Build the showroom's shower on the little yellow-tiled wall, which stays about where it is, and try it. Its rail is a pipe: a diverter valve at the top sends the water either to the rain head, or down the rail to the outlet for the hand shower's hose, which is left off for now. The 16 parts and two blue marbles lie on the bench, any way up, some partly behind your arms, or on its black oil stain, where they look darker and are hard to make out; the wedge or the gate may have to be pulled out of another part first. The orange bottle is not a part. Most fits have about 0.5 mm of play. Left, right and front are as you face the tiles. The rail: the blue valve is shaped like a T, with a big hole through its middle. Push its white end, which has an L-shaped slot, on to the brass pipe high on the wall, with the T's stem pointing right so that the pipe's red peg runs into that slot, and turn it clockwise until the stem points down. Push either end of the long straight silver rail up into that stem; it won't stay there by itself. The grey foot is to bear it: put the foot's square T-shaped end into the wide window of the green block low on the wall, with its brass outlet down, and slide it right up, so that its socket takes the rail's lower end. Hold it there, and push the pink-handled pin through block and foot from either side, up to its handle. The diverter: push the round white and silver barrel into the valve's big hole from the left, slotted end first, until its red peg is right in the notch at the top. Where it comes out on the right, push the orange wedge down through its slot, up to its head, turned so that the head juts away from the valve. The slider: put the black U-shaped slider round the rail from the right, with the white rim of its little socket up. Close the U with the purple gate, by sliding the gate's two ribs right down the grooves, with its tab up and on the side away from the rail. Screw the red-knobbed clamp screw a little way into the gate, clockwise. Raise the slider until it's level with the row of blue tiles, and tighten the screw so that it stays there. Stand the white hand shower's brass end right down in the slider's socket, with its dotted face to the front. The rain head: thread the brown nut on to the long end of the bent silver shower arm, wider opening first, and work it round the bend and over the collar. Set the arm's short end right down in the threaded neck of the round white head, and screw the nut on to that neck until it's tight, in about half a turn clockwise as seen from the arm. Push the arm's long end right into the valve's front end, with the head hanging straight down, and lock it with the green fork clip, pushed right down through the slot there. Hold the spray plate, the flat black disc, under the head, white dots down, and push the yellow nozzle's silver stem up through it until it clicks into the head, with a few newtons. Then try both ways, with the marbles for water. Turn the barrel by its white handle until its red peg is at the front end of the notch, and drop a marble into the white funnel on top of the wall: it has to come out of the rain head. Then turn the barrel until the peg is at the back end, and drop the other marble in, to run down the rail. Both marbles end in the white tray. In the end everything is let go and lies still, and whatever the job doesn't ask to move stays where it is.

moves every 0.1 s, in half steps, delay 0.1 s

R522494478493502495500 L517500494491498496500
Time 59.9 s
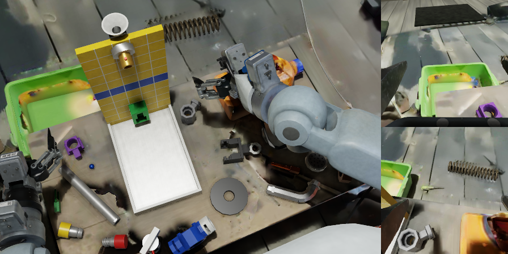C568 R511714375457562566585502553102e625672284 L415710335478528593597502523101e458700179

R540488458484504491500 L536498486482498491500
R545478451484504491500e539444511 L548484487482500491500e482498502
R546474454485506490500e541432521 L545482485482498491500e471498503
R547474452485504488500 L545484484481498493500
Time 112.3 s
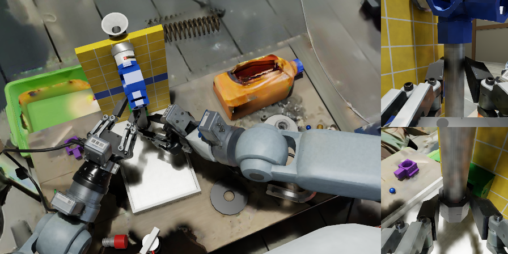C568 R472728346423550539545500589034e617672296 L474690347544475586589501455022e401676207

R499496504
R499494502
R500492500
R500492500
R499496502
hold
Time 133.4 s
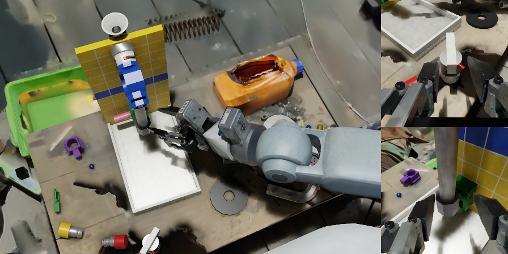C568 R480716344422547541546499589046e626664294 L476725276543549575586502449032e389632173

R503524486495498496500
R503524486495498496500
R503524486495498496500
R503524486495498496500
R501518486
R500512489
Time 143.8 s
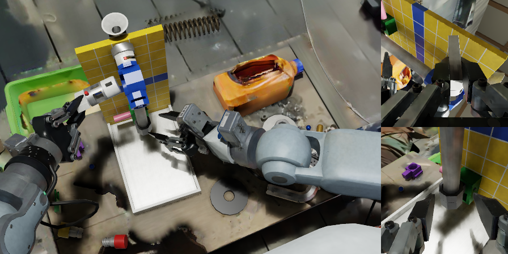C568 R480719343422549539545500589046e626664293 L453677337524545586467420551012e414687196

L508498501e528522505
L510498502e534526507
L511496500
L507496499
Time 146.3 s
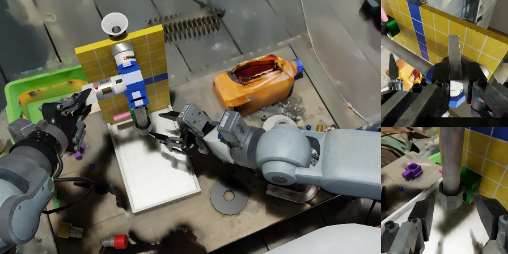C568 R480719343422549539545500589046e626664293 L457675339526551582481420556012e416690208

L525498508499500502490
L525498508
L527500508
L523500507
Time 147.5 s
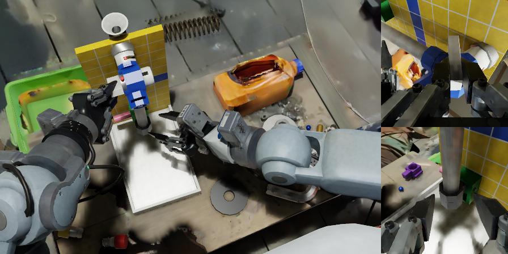C568 R480719343422549539545500589046e626664293 L467675343525552582481420556012e419691216

hold
hold
hold
R528506494499500493485 L502500501500500500514
R559512487494498487485 L502500501500500500513
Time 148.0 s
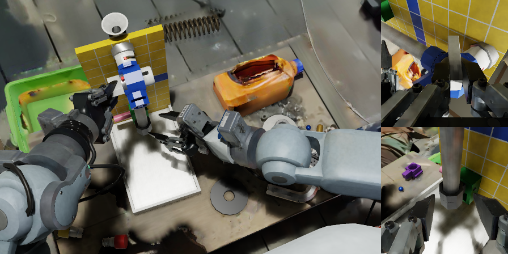C568 R481720342423550539545500589044e626663293 L467675343525552582481420557012e419691216

R574514486493498484490 L503500499501500498511
R546506492497498490500
R546504488497498490500 L498496488
R561508483494496487500 L496488479
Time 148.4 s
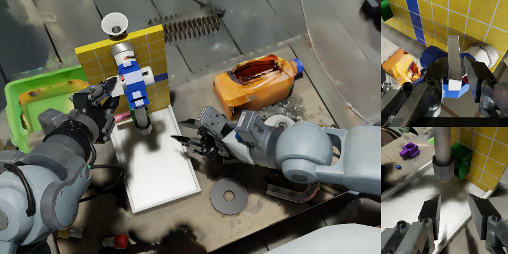C568 R492722340427558536543499590032e633654292 L467674343525551582481420556023e419691216

R572512486494496483500 L493484474
R546506492498498488500 L497490481
R547506491497498490500 L496492483
R560510485494498487500 L496492479
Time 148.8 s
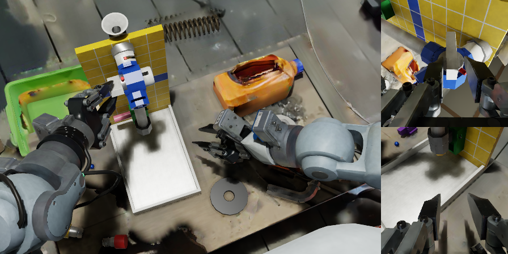C568 R504724337432566532541498591032e638645290 L467672339525551582481419556023e418691214

R574512486494498483500 L494488476
R545506490496498490500 L496492483e484488487
R547506491496498490500 L498496488e483488489
R560510485495498485500 L497498490
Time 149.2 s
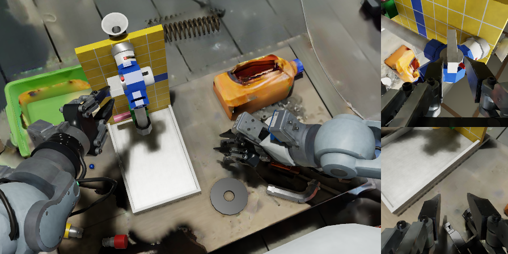C568 R515726334437573528540498592032e642635288 L465670336525551582480420556023e416690212

R574512486495498481500 L500496489
R546506488496498490500 L499496493
R547506491496498488500 L500500496
R562512484493496484500
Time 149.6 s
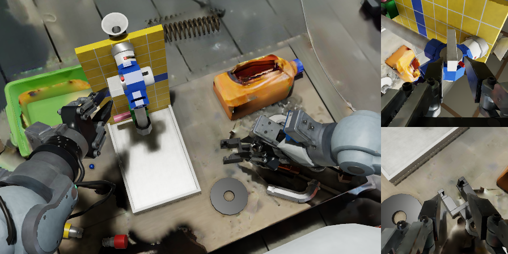C568 R527728331445580525538498593032e644626285 L465670335525551582481420556023e415689211

R573512484492496482500
R549508491494498487500
R548510493495498485500
R560512489494496483500
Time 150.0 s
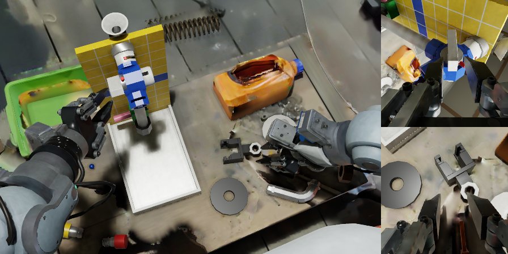C568 R538731328453586519535499593032e645619283 L465670335525551582481420556023e415689211

R569510493495496481500
R548508498497498486500 Le492492499
R541508499496498488500 Le489492500
R542508497496498488500
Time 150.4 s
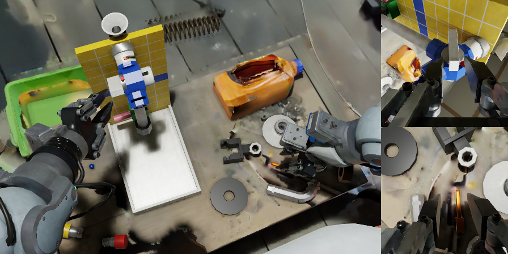C568 R549733325463592514533499595032e646614282 L465670334525551582481420556023e414688211

R542508502498500488500
R534506501497498490500
R530506501497498492500
R525504503499500493500
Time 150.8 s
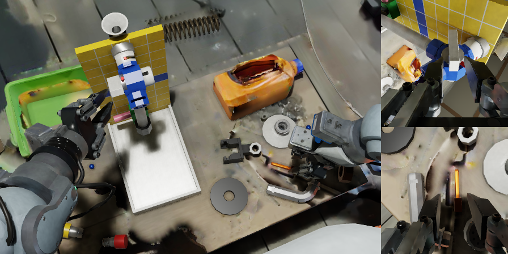C568 R555735324469594510531500595032e646613281 L465670334525551582481420556023e414688210

R523504503500500494500
R518504503500500494500
R519504501498500495500
R517502500498498495500
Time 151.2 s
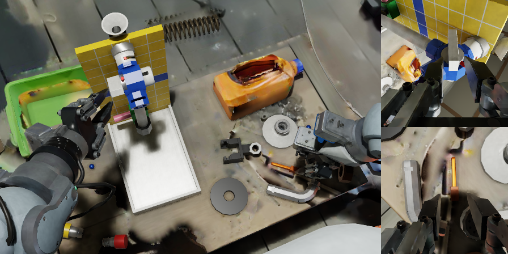C568 R559735323473596509531500595032e646612281 L465670334525551582481420556023e413688211

R516502504
R509502506
R507500505
R505500504
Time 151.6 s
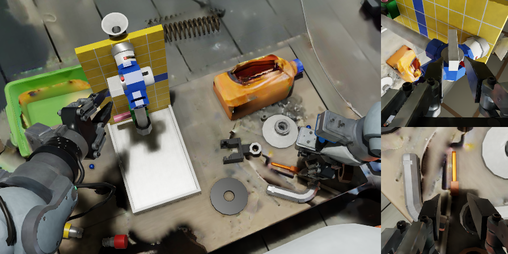C568 R560736323474596508530500595032e646612281 L465670334525551582481420556023e413688211

R505500504
R503500503
R503500503
R503500503
R505500504
R505500504
R503500503
R503500503
R503500503
R503500503
R500516506
R495532507500502500500
R492536503
R496534500
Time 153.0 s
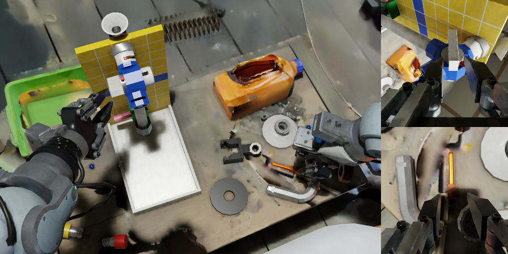C568 R560739324474596509530499595032e646616282 L465670334525551582481420556023e413688211

R496528500
R496524499
R498518499
R500512500
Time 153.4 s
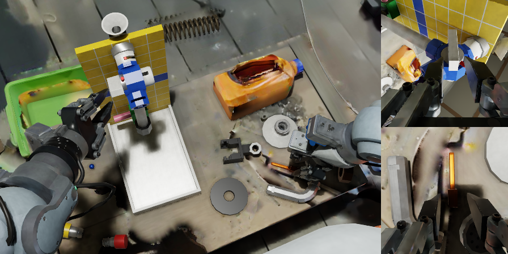C568 R559744325474596509531500595032e645621284 L465670334525551582481420556023e413688211

R501506498501502498468
R501504498500502500468
R497502492497500501480
R499502493498500499490
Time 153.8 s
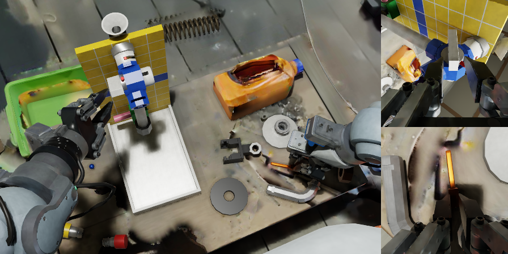C568 R559745325475596509532499595011e645622284 L465670334525551582481420556023e413688211

R499502497500500500490
R499502497500500500490
R500486496
R500468496
